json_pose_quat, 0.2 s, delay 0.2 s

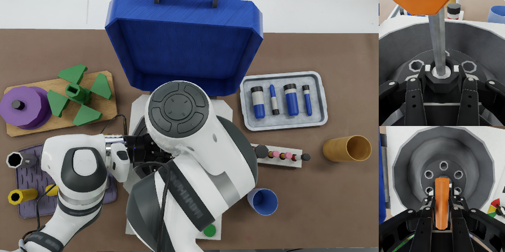R 501 26 243, -1 2 -100, -100 -8 1, 21. L 495 27 130, 8 -88 -47, -100 -10 0, 45. Camera 444 9 851, 16 -2 -99, 0 -100 2
{"right": {"position": [0.501, 0.026, 0.243], "rotation": [0.003, -0.734, 0.679, 0.010], "gripper": 0.021}, "left": {"position": [0.495, 0.027, 0.130], "rotation": [0.346, 0.636, -0.576, 0.379], "gripper": 0.045}}

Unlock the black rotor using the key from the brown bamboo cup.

{"right": {"position": [0.498, 0.023, 0.227], "rotation": [0.000, -0.734, 0.679, 0.013], "gripper": 0.000}, "left": {"position": [0.495, 0.026, 0.130], "gripper": 0.005}}
